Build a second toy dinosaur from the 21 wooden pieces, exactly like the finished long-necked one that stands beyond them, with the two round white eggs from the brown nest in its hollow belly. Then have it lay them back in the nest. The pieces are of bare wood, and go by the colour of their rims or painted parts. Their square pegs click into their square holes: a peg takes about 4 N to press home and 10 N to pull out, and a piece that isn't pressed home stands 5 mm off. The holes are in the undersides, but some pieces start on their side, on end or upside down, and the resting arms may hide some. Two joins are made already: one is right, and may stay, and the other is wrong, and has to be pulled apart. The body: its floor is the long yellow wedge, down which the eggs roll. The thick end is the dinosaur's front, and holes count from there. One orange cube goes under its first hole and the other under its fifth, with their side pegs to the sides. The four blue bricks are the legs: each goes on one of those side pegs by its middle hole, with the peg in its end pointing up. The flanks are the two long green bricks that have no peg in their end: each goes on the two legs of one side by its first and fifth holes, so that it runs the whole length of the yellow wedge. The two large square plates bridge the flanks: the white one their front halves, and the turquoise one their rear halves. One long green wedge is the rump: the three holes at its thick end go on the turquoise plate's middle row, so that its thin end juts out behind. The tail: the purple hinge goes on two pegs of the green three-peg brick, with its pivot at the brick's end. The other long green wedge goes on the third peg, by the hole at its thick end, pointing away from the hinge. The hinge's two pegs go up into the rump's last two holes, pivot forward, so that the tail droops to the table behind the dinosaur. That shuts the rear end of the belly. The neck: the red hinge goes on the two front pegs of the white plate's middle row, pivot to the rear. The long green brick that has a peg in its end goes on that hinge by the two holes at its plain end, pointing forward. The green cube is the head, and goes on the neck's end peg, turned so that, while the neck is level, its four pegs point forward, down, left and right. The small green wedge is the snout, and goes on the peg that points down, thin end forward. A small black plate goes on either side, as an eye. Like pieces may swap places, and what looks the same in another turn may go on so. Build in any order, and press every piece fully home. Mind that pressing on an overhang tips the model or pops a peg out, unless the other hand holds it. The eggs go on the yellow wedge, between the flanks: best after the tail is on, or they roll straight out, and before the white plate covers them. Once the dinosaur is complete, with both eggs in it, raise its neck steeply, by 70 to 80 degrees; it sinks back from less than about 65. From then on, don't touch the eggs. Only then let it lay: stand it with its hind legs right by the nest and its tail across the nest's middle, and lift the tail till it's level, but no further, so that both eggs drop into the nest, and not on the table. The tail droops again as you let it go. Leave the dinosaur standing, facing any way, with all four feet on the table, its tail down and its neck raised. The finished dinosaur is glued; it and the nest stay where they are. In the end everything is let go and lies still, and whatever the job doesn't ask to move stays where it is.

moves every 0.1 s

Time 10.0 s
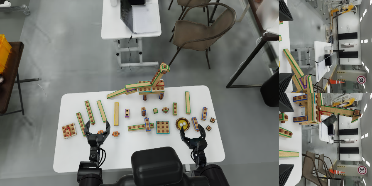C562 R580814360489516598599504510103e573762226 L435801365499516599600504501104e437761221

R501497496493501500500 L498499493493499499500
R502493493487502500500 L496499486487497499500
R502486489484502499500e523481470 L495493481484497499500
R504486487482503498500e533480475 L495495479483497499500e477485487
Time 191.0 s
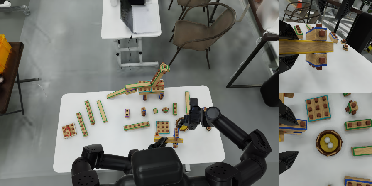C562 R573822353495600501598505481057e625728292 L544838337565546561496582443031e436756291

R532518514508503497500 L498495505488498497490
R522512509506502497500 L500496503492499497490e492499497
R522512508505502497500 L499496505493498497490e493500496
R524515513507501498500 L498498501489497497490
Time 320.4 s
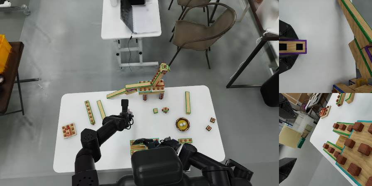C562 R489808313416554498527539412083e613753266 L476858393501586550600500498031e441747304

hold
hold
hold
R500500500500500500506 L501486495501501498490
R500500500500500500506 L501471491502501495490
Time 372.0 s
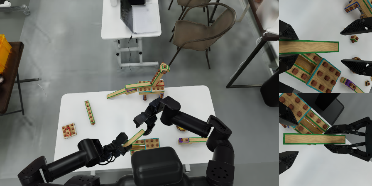C562 R501806343468590472436501576057e592739312 L483819327544582537564500423031e389728266

R495516496501501500500
R494519493
R495516493
R496512496
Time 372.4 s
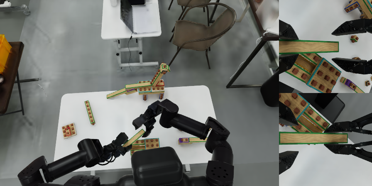C562 R499812342467591473436500577057e591741311 L482819327544582537564500423031e389728266

R497510497
R497509496
R497508496
R496508496
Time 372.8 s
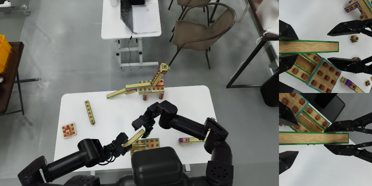C562 R499815341467591473436500577057e590742311 L482819327544582537564500423031e389728266

R496508497
R497508496
R498505497500500500460
R499502498500500500460
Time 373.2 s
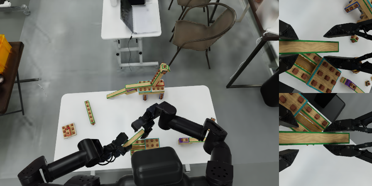C562 R498817341467591473436500577040e589743310 L482819327544582537564500423031e389728266

R499501499500500500460
R499501499500499500470
R499501499500499500470
R499501499500500500470
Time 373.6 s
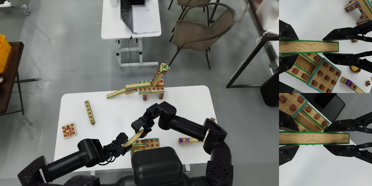C562 R498817341467591473436500577031e589743310 L482819327544582537564500423031e389728266

hold
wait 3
L500500500500500500517
L500500500500500500517
L501500500500500500515
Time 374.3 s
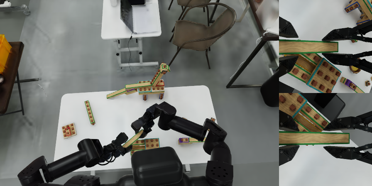C562 R498817340467591473436500577031e589743310 L482819327544582537564500423043e389728266

L500500500500500500507
hold
hold
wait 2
R511494509 L493488495
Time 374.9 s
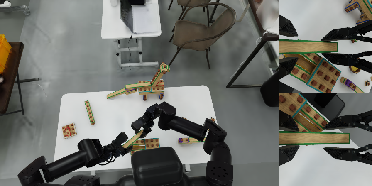C562 R498817340467590473436500577031e589743310 L482818326545582536564499423047e388727265

R522489517 L486476489
R526489522 L484474491
R526489522 L482481495499496501500
R527487522 L480484497498493500500
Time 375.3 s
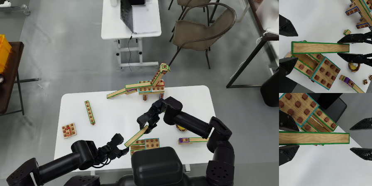C562 R507813347467590472436500577031e593740311 L477809322544582536567498425047e384718261

R530486526 L478485498498491500500
R518491517 L485493498499495500500
R520489512501502500490 L488498500498494500500
R526484509500503500490 L485501501496489500500
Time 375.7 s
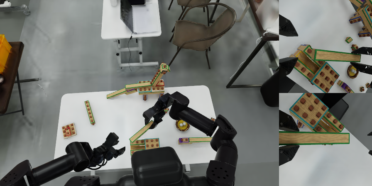C562 R515808353467590473437500578031e598736311 L471806322540583538574495433047e382711258

R532481512500505500490 L482501503496488500500
R532483504500507501490 L482501503496488500500
R534485496500510501490 L481502504496488500500
R535488492500511501490 L482502504497488500500
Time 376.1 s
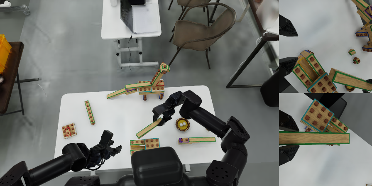C562 R526802355464590476444499583031e608733308 L465806323535585540583491446047e381709257

R536493490499511501490 L481502503497488500500
R538497489499511501490 L482502501496489499500
R539499489499511501490 L481503502495488500500
R538500489499511501490 L481503503496488500500
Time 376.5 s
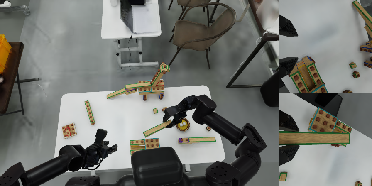C562 R541800351458589482459499591031e622729296 L458806324529587541592487464047e380705255

R539501489499512500490e525490469 L483501504497488500500
R539502488499512500490e524488468 L481502502496488500500
R537507487499511501490 L483502502496488499500
R538513488499511501490 L481502503496488500500
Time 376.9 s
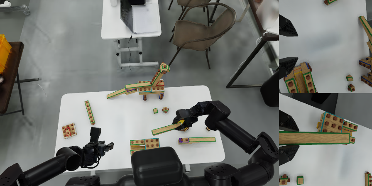C562 R556801348453588490475498597031e631724285 L451806325523588541597484481047e380703254

R537514488499511500490 L482503502496488500500
R532521489498509500490 L482502503496488500500
R527526490498507500490 L482502502496488500500
R525530490499507500490 L482501503496488500500
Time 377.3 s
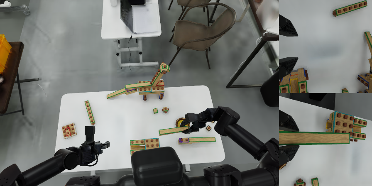C562 R567809346452587495487498599031e635720279 L444807326517591539598482499047e380701254

R520533491499506500490 L482501503496488500500
R516536491498505500490 L482500505497488500500
R512537493498504500490 L482500505497489500500
R510536494499503501490 L483501504496489499500
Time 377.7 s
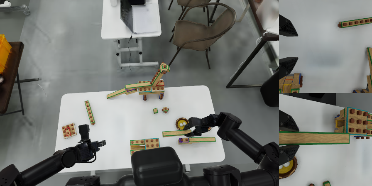C562 R573823344451587498493499600031e634723277 L438808326512593535597481517047e380700253

R507532495 L484501504497490500500
R506527495499502500490 L486500504498491500500
R504521496 L490500503498493500500
R504515497 L492500503499495500500
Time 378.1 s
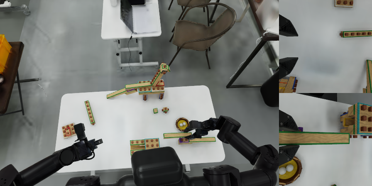C562 R576832343451587499496499600031e632728277 L434808327509594533594481528047e380699253

R502513498 L496499503
R501511499 L498500501
R500510498499501500490
R501509499
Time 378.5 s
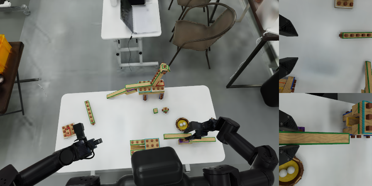C562 R576836343451587498496500600031e630730278 L433808327508594534594481529047e380699253

R501508498
R501508498
R501508499e496508497
R500506499e497506497
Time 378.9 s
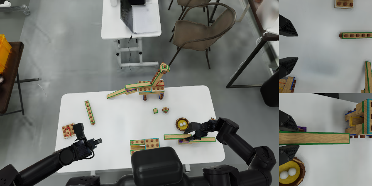C562 R577839343451587498496500600031e629733278 L433808328508594534594481530047e380699253

R499502499
hold
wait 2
R497500496500501501490
R494501493
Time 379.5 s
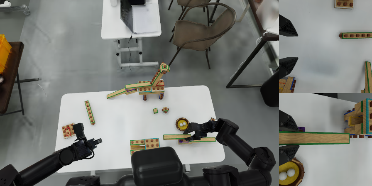C562 R576840342450587499497500600031e629733277 L433808328508594534594481530047e380699253

R495501491
R496501493
R497501495
R497502495
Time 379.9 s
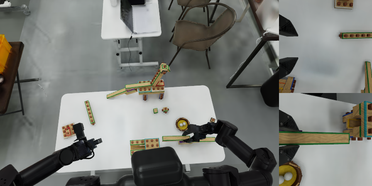C562 R574840340450587499497500600031e630733276 L433808328508594534594481530047e380699253

R496503494500501500490
R496503493
R498502494
R500501497
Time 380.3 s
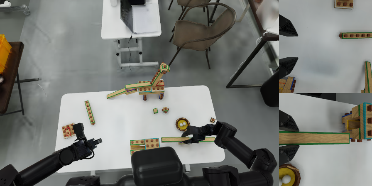C562 R573841338450586499498500600031e630733275 L433808328508594534594481530047e380699253

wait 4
R500501500
R500502500
R500502501
R500500500
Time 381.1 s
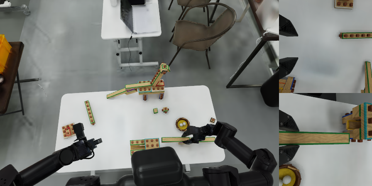C562 R573841338450587499498500600031e630733275 L433808328508594534594481530047e380699253

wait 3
R500500501
hold
hold
R500501500
R501501501
hold
R501501501
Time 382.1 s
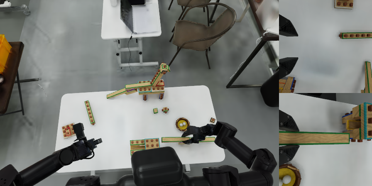C562 R573841338450586499498500600031e630733275 L433808328508594534594481530047e380699253

R501501502
R500501501
R499501500
R498501499
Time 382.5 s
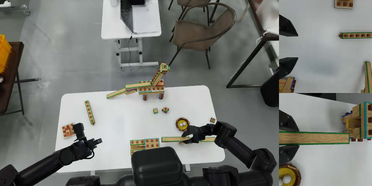C562 R573841339450587499498500600031e630733275 L433808328508594534594481530047e380699253

R499501498
R500501497
R501501497
R502500499
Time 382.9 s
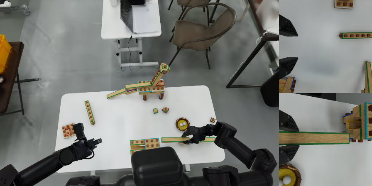C562 R573841338450587499498500600031e630733275 L433808328508594534594481530047e380699253

R502500500
R501502501
R499503501
R498502501
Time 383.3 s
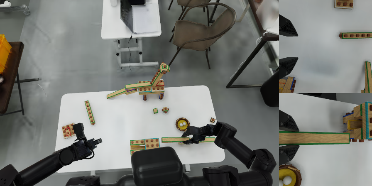C562 R573842338450587499499500600031e629733275 L433808328508594534594481530047e380699253

hold
hold
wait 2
R501502499500499500490
R502505498
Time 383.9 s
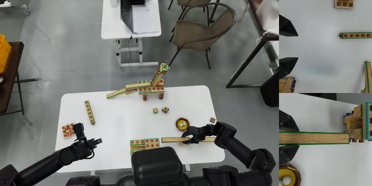C562 R573842338450586499498500600031e629734275 L433808328508594534594481530047e380699253

R502506498
R502506498
R503507497499500499490
R504507496
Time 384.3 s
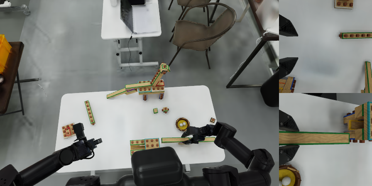C562 R573844338449586499497500600031e628735276 L433808328508594534594481530047e380699253

R504507495499500498490
R505507495
R505508494
R505509494
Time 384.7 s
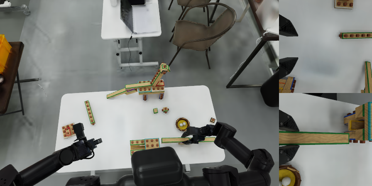C562 R573844338449586499497499600031e628735276 L433808328508594534594481530047e380699253

R505510494
R500500500500500500490
hold
hold
hold
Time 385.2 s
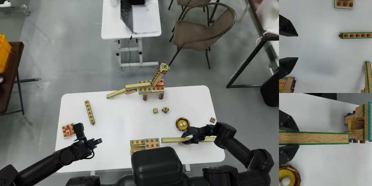C562 R573844338449586499497499600031e628735276 L433808328508594534594481530047e380699253

R501489500 L515500499498502501500
R501478500 L530500498497503501500
R500477501 L535498500498504498500
R500476502 L534498500497504498460
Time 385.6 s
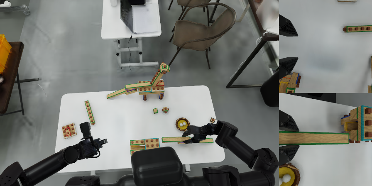C562 R573837338450586499497500600031e631730275 L442808327508595529595484527043e381707257

R500473501 L535499500497503500460
R500470502 L540499501497503499462
R498471500 L542498500497504499481
R495471499 L541498501497504499495
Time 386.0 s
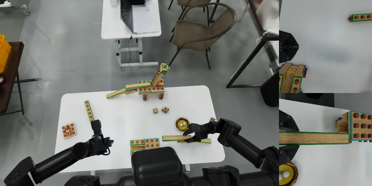C562 R572827337450586498497500600031e635723273 L455808326508597524596486524000e385718263

R494472499 L540499500497504499500
R488478496 L539499499497504499500
R481484492 L540499498496504499500
R477487490 L539499498496504499500
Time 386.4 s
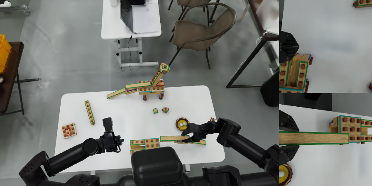C562 R567819334450587499497500600031e637718273 L470808326509598518597487520000e392730271

R476492490 L540500498497504499500
R475496489 L540500498497504500500
R473498487500499500490 L539499498496504500500
R472500487 L540499498496504499500
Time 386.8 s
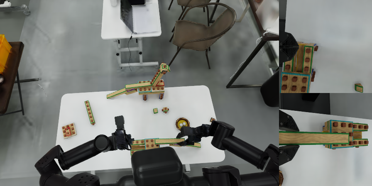C562 R558818330451587499497500600031e637719272 L484808326510599513598488516000e402739280

R470500490 L540499498497504499500
R471500491 L539499497497504499500e526507528
R474501495 L538499498496504500500e526502531
R477502498e491519500 L536498501497505501500
